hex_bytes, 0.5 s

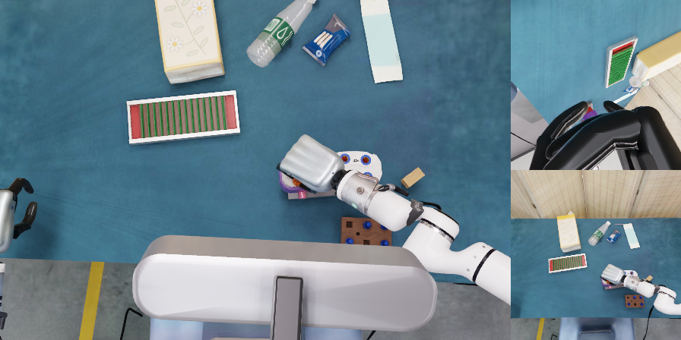R 86 1006 170, -27 90 -35, -79 0 61, 16, tips -20 104 108, -41 119 136, -43 79 92, -54 79 74, -68 84 61. L -414 931 125, 62 67 40, -6 -47 88, 16, tips 28 98 114, 53 115 133, 49 78 87, 63 78 74, 72 83 55. Camera 1117, 0 98 19, 100 0 0

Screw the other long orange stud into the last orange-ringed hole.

7F87FB8005FC814BB4E60800800800800800800800800800800800800800800800800800800800800800D16800800800800800800800800800800800800800800800
